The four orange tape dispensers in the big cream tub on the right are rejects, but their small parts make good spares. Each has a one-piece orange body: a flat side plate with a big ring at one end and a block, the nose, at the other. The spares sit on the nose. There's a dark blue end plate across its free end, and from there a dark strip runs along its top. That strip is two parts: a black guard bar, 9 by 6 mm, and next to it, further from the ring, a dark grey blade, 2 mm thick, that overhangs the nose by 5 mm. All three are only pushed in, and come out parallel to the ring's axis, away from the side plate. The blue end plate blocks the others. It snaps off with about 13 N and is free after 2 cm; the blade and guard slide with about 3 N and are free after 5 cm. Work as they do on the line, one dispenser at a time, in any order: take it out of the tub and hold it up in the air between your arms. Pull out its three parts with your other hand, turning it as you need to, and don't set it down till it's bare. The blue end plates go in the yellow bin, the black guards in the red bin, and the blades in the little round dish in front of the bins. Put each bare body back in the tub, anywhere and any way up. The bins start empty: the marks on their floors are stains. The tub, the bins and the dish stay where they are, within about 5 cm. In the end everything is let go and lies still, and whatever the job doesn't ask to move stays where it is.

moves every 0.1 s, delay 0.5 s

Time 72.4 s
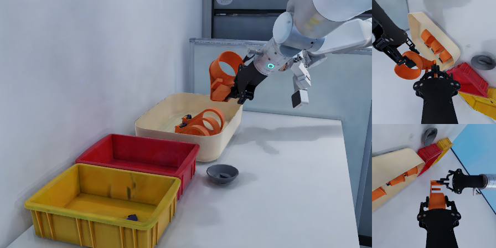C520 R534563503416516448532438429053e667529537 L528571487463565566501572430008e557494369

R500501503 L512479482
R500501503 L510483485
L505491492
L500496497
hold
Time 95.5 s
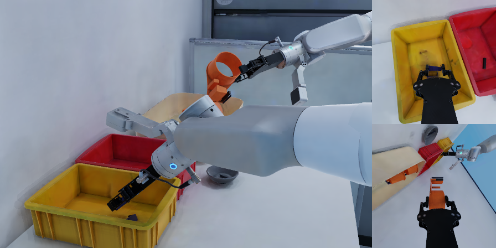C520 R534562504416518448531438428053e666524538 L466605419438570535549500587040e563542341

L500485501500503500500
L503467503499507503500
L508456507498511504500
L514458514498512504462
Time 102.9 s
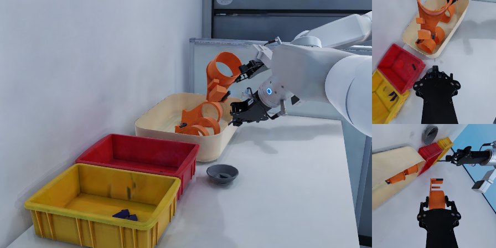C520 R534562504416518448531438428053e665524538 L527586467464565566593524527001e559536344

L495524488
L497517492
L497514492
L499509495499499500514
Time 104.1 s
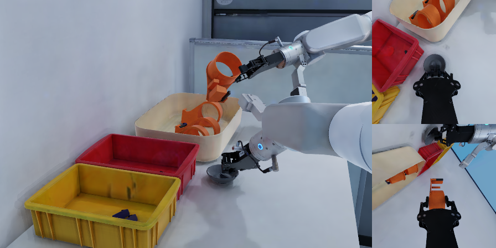C520 R534562504416518448531438428053e665524538 L523608458462567564592523530011e562541340

L504481512494513512500
L502480511493513513508
L502480511493513513508
L502480511493513513505
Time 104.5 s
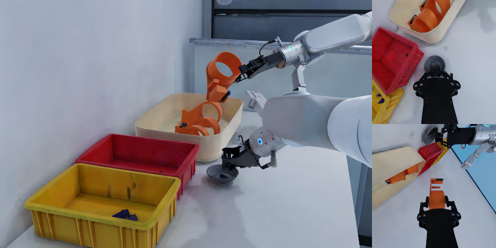C520 R534562504416518448531438428053e665524538 L523604459462567564592534520011e561538341

L503480510493513513500
L503480510493513513500
L502480510494513513500
L502480511494513513500
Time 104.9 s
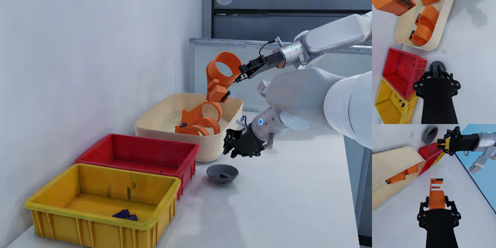C520 R534562504416518448531438428053e665524538 L524597464463566565586550499017e558532344

L502480511493513513500
L503479512493514513500
L502479511494514514500
L501480510494513514500
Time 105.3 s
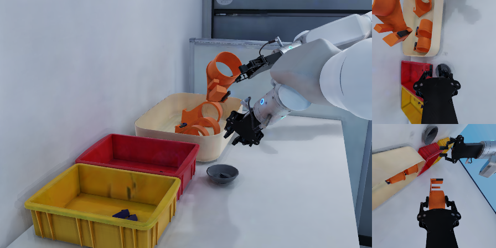C520 R534562504416518448531438428053e665524538 L525591467463566566576563480018e556524347

L503481510493513513500
L503479511493513513500
L502479511493513513500
L501480511493513513500e502482509
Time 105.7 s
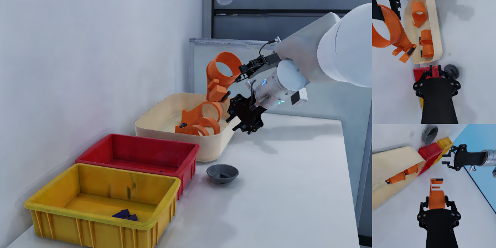C520 R534562504416518448531438428053e665524538 L526582471463565567554573459018e555513351

L501480510494513514500e502483509
L501480510495512513500
L501482509494511512500
L500486507495508509500
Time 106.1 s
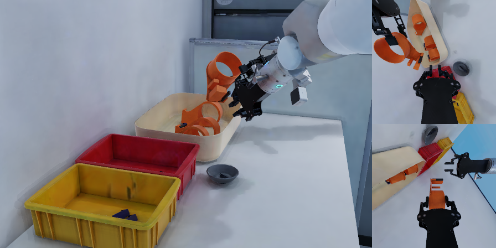C520 R534562504416518448531438428053e665524538 L528575475465565567531576443018e555504355

L500490505497505506500
L500496503499503503500
hold
hold
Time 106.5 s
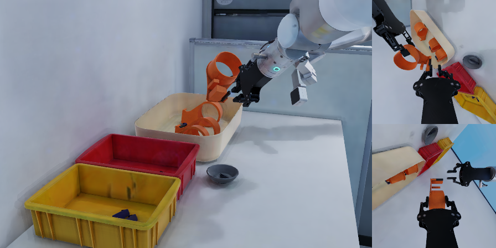C520 R534562504416517448531438428053e665524538 L529568479465564568506574433018e556498358

hold
hold
hold
hold
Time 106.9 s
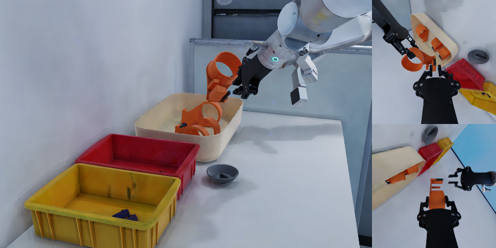C520 R534562504416517448531438428053e665524538 L529565480465564568499573431018e556494360

L498504504
L496508508499500501500
L495512510
L495513511
L495512510
L496510510
L498506506500500500482
L500503502500500500482
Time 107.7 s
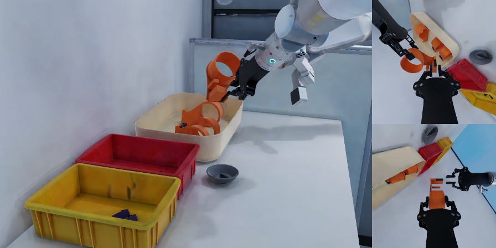C520 R534562504416517448531438428053e665524538 L528567483464564568498572431018e556496363

L500501500500500500491
L500500500500500500492
L500500500500500500492
L500500500500500500492
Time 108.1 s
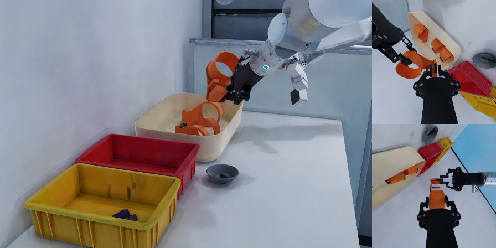C520 R534562504416517448531438428053e665524538 L526571486464564568498572431013e556498367

L503495495
L506490489
L510482482
L512478478
L511480480
L509484484
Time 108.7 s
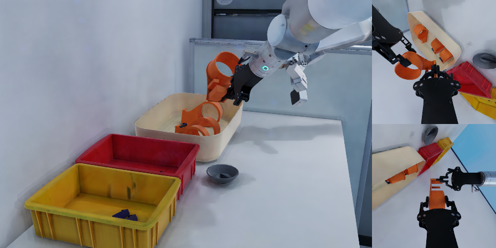C520 R534562504416517448531438428053e665524538 L526571486464564568498572431008e556497366

L504490492
R501499498 L500495497
R501499498 L500498499
hold
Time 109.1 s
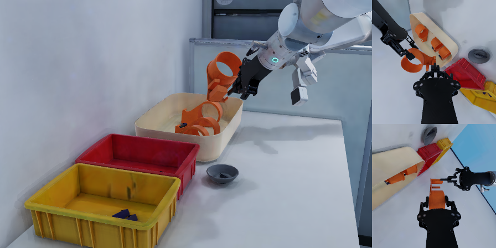C520 R534562504416518449531438428053e665524538 L530564478465564568498572431008e557494359

hold
hold
hold
hold
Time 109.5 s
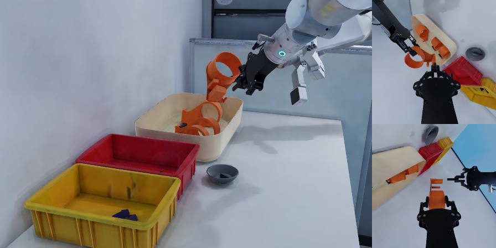C520 R534562504416518449531438428053e666524538 L531562477465564568497572431008e557492356

hold
L498502498501497499492
L497503496502495497492
R500500500487502492490 L496507493505491494492
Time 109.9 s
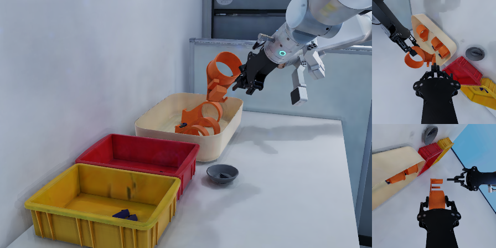C520 R534562504416517448531438428053e666524538 L531562476464564568498572431008e557492356

R500500500474505483490 L493509490507488493492
R499501501465508477490 L493512488507486492492
R499500499459508474490 L492512487508485491492
R500501499458508473490 L493512488508485490492
R499501500458509474490 L492513489508485490492
R500500499458508474490 L491513491508485491492
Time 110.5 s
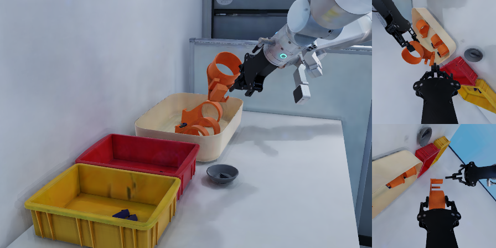C520 R534562504416518448520421441053e666524538 L529563474460562567511576436008e557495354

R500502498458508473490 L491514491508484491492
R500501498458508473490 L491514492508484491492
R500501497457508473490 L491514493508485491492
R500500497458508474490e502506499 L489514494508485491492
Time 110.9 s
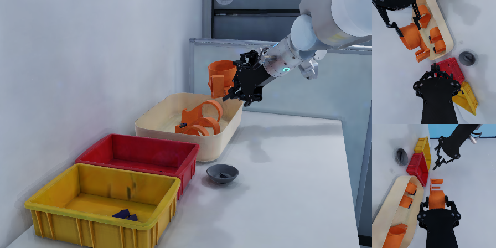C520 R534562504416517449484402493053e666525538 L525566469454561565532579448008e556502350

R501501497458508473490e503507498 L488514495508485491492
R501500497457508473490 L488514496508484491492
R501500497457508474490 L488514498508484490492
R500499497463507478490 L489515500508485490492
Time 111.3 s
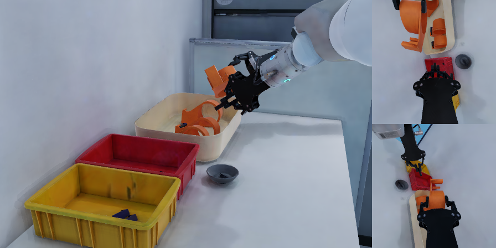C520 R534562505416517449450439562053e666526537 L520571465446559559554579470008e555514349

R500499497469506481490 L487515500508485491492
R498500500484504488490 L488515501508485491492
R497502504498503494490 L488515502508484491492
R494503511504505491490 L488515502509484490492
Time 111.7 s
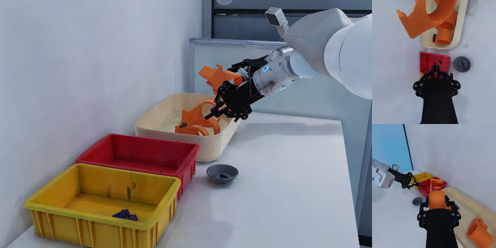C520 R534562505416518449449502586053e666527537 L515575463441560554566574491008e556523349

R492505516505507487490 L488516502509485490492
R490502519506509487490 L487516501508484491492e507518516
R489503519507509487490 L488516501508484491492e506515517
R489503517507508487490 L487513502508485491492
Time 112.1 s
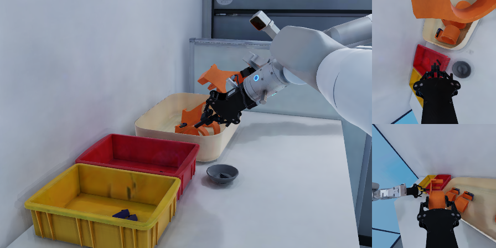C520 R534564505416521451463543582053e667527537 L508580463436562546575564518008e558537354

R488503518506509486490 L487514501508484491492
R488503519506510487490 L488515500508484491492
R487503518507510487490 L490516500509485490492e506509516
R488504518507510487490 L489516499509484490492e504505514
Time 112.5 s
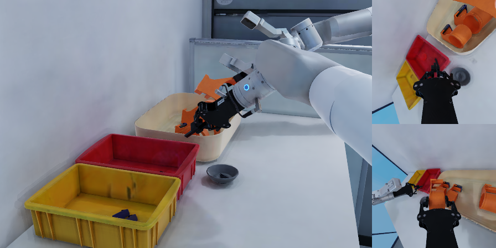C520 R532569513417541462481542589053e665525538 L503585463435565539576552540008e561545359

R487503517507510488490 L487513497507484492492
R487505518507511487490e467506492 L488514498508484492492
R487506517507511487490e464504490 L490516497508484491492
R486510512505509489490 L490516496508484490492
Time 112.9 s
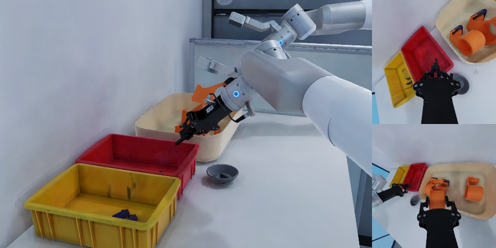C520 R529574522427565482507534594053e657525537 L497591463436570532569533564008e565552367

R487515511505508490490 L490515497509484491492e501498514
R489526506504506493490 L488517496508485492492e499495512
R490532500503504496490 L485516494506487493492
R494531499501502498490 L486514495504491495492
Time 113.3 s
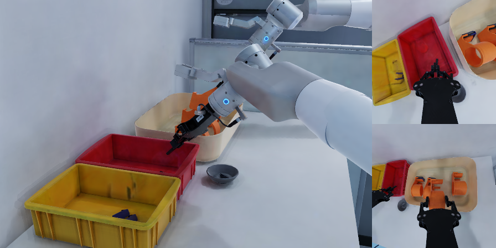C520 R525578531440580501528520594053e645526535 L491596461438574525555518582008e567553373

R496526499 L488513496502495498492
R497518500 L493506498
R497514499 L498501500
R497508499500500499514 L500499502500501500514
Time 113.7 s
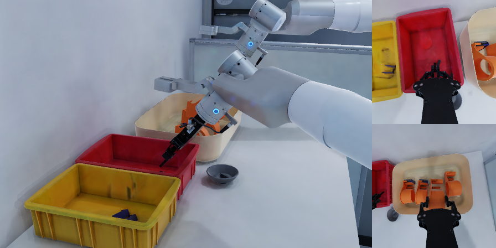C520 R521587535450586511538511592053e635528531 L486602459442579521537502593008e568553378

R499505500500500499510 L500501501500501500511
R499500499501500500508 L500501499499500500508
R499498499 L499500498e496495498
R500493498 L502496500500502501500e495496491
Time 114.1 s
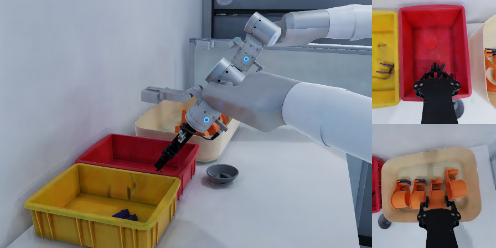C520 R520594535450586511539510592053e633530529 L483605458443580520533500594008e568552380

R503488499 L503493498500505502500
R505478498 L511489498501511503500
R506471497 L517486497501515504500
R502472492499499501500 L519484494501517504500
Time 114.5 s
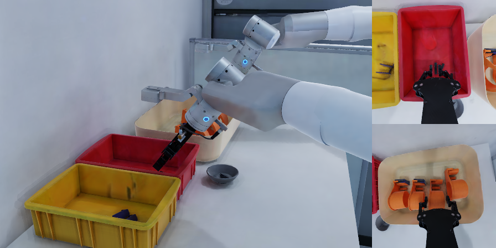C520 R520596535451587512539509592062e632531529 L483605458444580521534499594018e567552379

R498477487 L521484495502519504500
R493484481499498500500 L521484494502519505500
R489489477498497499500 L522485493501518505500
R485494474498497499500 L523486493500518505534
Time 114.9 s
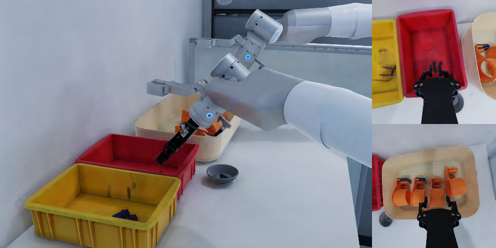C520 R523590533452587512539509592062e634529530 L487600458443577529547500589018e565551370

R484496475498498499500 L522485494501519505534
R484498473498498499500 L522485493501519505523
R484499473498497499500 L521485492501518505506
R485499473498497499500e481493489 L522486493501517505500
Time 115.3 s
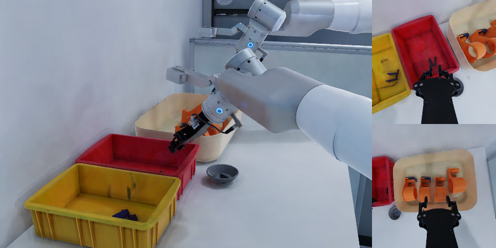C520 R522583527453588509537511592062e632527529 L495592456449572547569502573018e564550355

R485499475498498499500e482493488 L520488494501515504500
R489497485 L513494496501509502500
R491498486499499499500 L505498497500504501500
R492499486 L504500499
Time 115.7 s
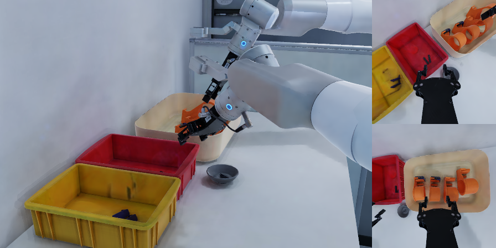C520 R517583518454589506535512593062e626527526 L503587455457568560584506554051e564545343

R491499485499498500500 L504499500500502500500
R492499488 L504500499
R494499492500499499500 L503501499
R495499492 L503501500500501500500
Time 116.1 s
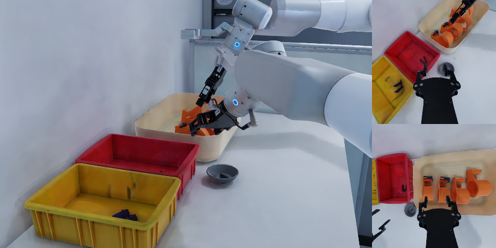C520 R512583510455589502533514594062e620526522 L509582453465565568592510538051e564540335

R495499492 L503501500
R495499492499499500500 L502501499500502499500
R495499492 L502500500
R496499494 L501501499
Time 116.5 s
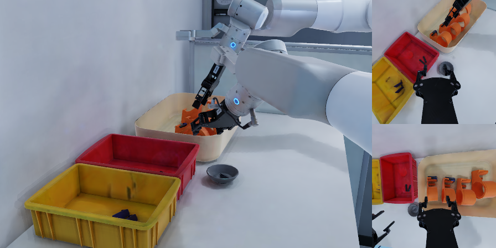C520 R509583505456590500531515594062e617525519 L510581453466565568593511536051e564539334

R497499496 L501502499
R498499499 L502502499
L502502500
L502502500
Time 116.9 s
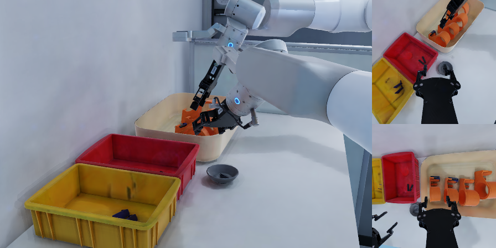C520 R508583503457590500530515594062e615525518 L511581453467565569593511535051e564539334

hold
hold
hold
hold
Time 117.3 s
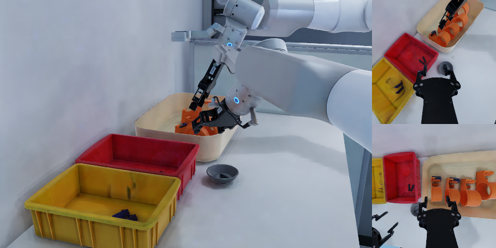C520 R507582502457590499530515594062e614525517 L511581453467565569593511534051e564539334

hold
R499508498502501502500
R499515496504502503500
R500525494504502503500
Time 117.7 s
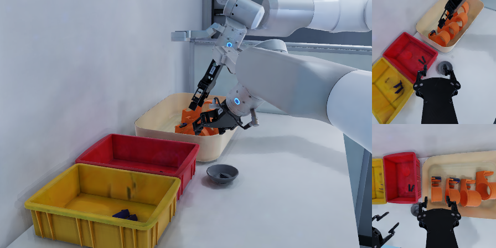C520 R507582502457590499530515594062e614526517 L511581453467565569593510534051e564539334

R498529496504502503500
R496528496
R494523496
R493517500
R494515500
R494513500
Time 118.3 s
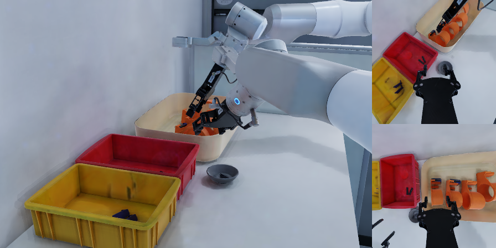C520 R505588501452588506533512594062e614528516 L511581453467565569593510534051e564539334

R495513500
R498508500500501500460
R500504500500500500460
R501502500500500500460
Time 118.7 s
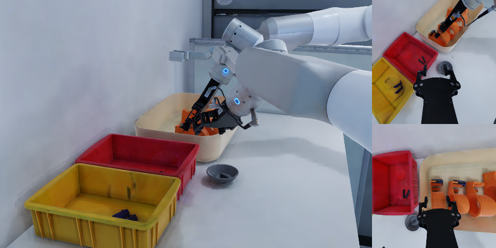C520 R502597500451587506532511594062e612531513 L511581453467565569593510534051e564538334

R501502500500500500460
R502502500500500500460
R502502500500500499460
R502495500
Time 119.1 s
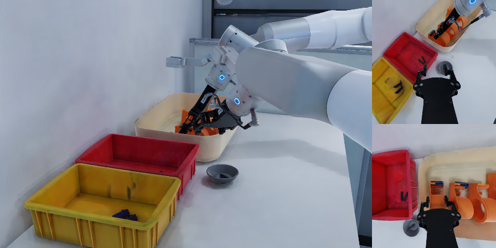C520 R501599500451587507533511594049e611532511 L511581453467565569593510534051e564538334

R503489500
R503471500
R503455501
R501447500
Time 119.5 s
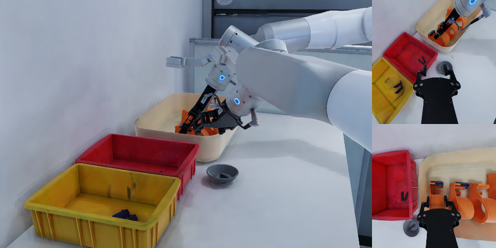C520 R501599500451587507533511594048e611532512 L511581453467565569593510534051e564538334

R501448500e503488507
R500460500e502492505
R500473500
R500487501
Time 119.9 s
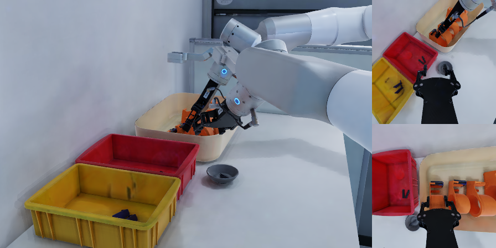C520 R503594500453588507533510594048e612530513 L511581453467565569593510534051e564538334

R499493501
R499497500
R499497500
R499497500
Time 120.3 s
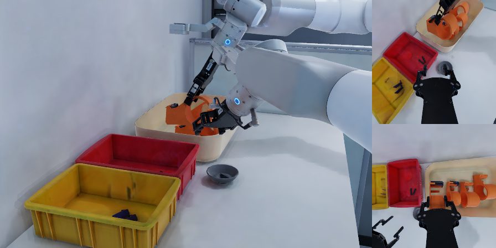C520 R504577500453588507533511594048e612526515 L511581453467565569593510534051e564538334

R499497500
R499497500
R499498501
hold
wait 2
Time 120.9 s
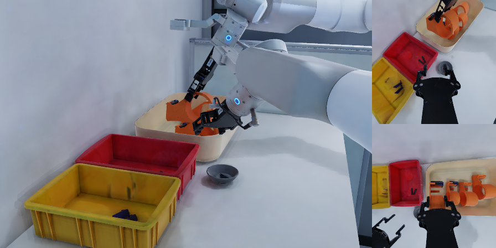C520 R504575500452588507533511594048e612525515 L511581453467565569593510534051e564538334

hold
R502499500499499502490
R505498500498497504490
R511498501496495508490
R515497501495492511490
R520498502494491512490
R521498502493491513490
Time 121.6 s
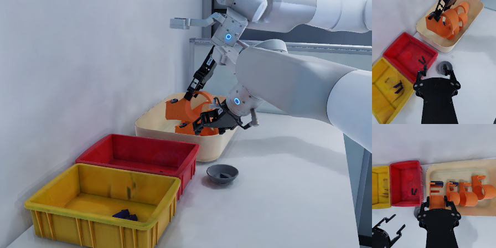C520 R504575500451587506532511594048e614525516 L511581453467565569593510534051e564538334

R522498503493491513490
R523498503493491513490
R522498503494491514490
R522498503494491514490
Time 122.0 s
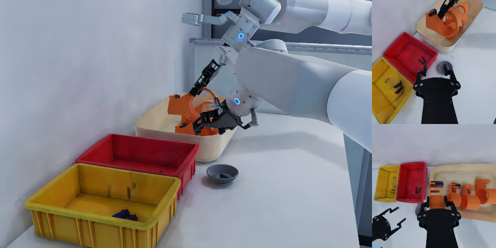C520 R507572499440580496521521596048e624528524 L511581453467565569593510534051e564538334

R523499503494491514490
R522499503494492514490
R520500503495493512490
R518501502495494511490
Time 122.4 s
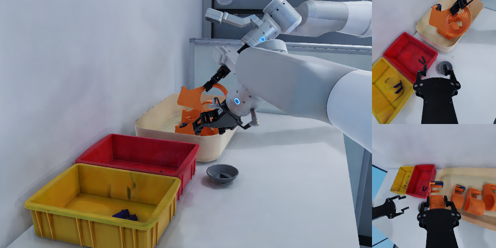C520 R515569499426564479501533595048e641531532 L511581453467565569593510534051e564538334

R515501502496495509490
R513502502497496507490
R510501501497497506490
R509503501497498505490
